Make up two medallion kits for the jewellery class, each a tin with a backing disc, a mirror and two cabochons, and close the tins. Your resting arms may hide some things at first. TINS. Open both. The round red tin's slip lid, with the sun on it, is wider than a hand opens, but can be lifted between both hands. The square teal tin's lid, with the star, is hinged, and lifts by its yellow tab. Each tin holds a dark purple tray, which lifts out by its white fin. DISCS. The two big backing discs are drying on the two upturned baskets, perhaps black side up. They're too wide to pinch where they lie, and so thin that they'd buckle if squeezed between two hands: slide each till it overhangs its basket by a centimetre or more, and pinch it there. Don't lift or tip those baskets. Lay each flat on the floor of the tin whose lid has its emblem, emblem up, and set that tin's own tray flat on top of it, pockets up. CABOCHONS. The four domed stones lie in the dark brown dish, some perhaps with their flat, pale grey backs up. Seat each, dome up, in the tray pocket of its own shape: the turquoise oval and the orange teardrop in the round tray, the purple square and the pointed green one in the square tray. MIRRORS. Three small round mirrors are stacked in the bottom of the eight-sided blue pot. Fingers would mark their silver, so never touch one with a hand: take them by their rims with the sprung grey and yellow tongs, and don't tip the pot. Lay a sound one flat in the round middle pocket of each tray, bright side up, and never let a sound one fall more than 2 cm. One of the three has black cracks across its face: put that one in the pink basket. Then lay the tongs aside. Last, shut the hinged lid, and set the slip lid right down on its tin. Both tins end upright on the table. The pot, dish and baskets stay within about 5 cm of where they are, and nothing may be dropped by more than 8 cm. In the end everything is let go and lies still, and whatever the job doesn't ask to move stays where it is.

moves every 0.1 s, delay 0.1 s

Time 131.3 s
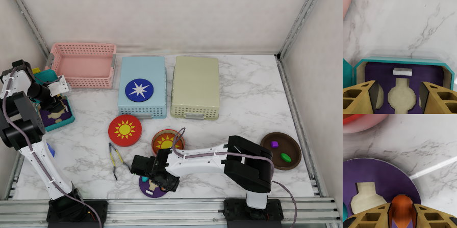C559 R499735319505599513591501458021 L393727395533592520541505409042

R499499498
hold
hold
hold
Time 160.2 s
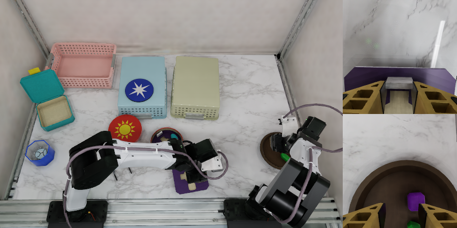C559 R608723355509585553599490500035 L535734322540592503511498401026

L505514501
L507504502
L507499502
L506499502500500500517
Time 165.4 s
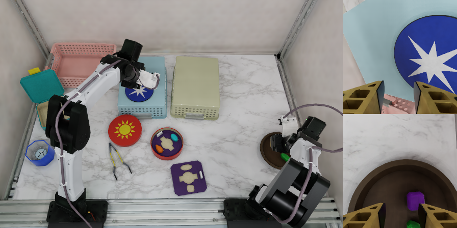C559 R608723355509585552599489500035 L472709413514589544470547417030

hold
L502499500
L502499500
hold
L501503519502499499500
L500506538503497499500
L502507555506496498500
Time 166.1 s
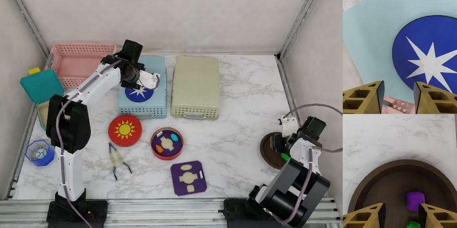C559 R608723355509585552599489500035 L473711414514589544470546416030

L499503561508495497500
L496503543506497498500
L498504525503498499500
L500505511
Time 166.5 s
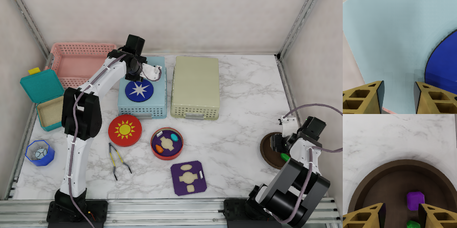C559 R608723355509585552599489500035 L473718429513588546473548416030

L502504509501500499500
L502505508
L502509508500500500500
L502512505
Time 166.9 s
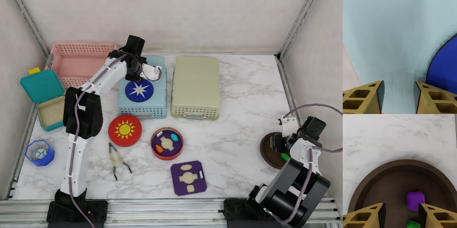C559 R608723355509585552599489500035 L473719430513588546474547416030

L502515502498500500500
L501514494497501501500
L501514488496501501500
L501515482495502502500
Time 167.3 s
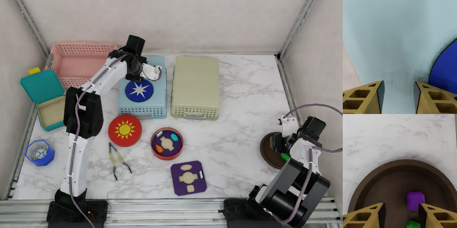C559 R608723355509585552599489500035 L473719430513588546474548416030

L499514476493502502500
L498514470491502503500
L499514465489502504500
L500515462489503504500
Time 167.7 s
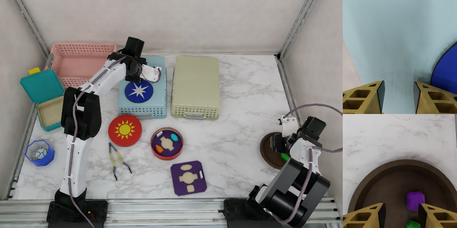C559 R608723355509585552599489500035 L473719429514587548474550417030

L500514460489503504500
L500514459488503504500
L501514460489503504500
L501510466490503504500
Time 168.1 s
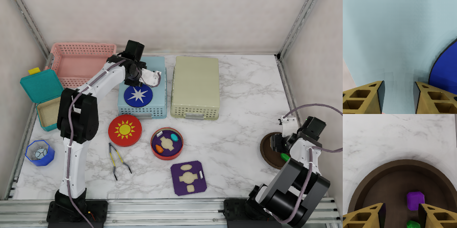C559 R608723355509585552599489500035 L473719423513588545472547416029

L500505471492503503500
L499499476494502502500
L499493478495502502500
L499484480497501501500
